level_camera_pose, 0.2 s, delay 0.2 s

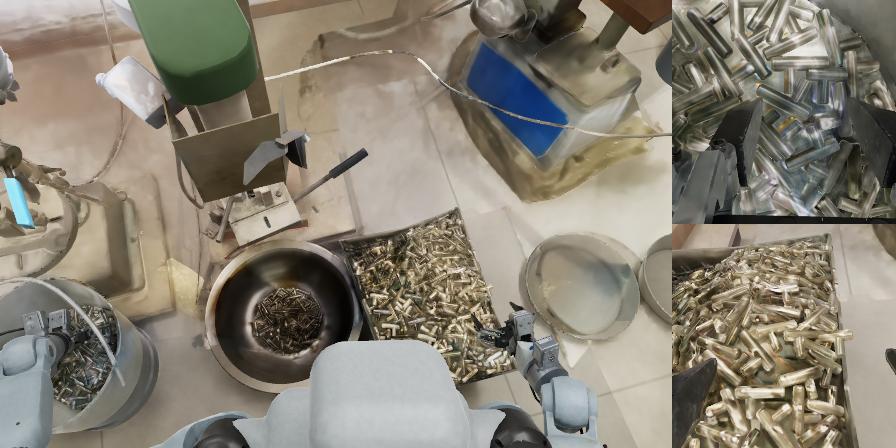R 372 1162 316, -24 58 78, 96 1 28, 101. L -671 1300 285, -8 92 38, 95 -3 30, 52. Camera 1542, 0 91 42, 100 0 0
R593791329476558578596501528101 L332825321492592538595497530052

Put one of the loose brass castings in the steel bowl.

L331828321490594534594498533051
